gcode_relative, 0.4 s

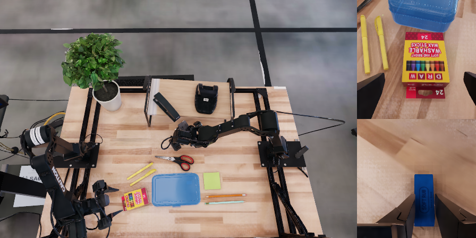R 110 -15 23, 50 35 -79, 58 -82 0, 18. L -214 256 85, 22 -71 -67, -96 -29 0, 79. Camera -291 14 1051, 42 -1 -91, -1 -100 1

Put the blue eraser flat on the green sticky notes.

T1 G91 G1 X0.1 Y-0.5 Z5.6 A0.0 B0.0 C0.0 S1.6
T2 G91 G1 X0.0 Y-0.1 Z0.3 A0.0 B0.0 C0.0 S79.8
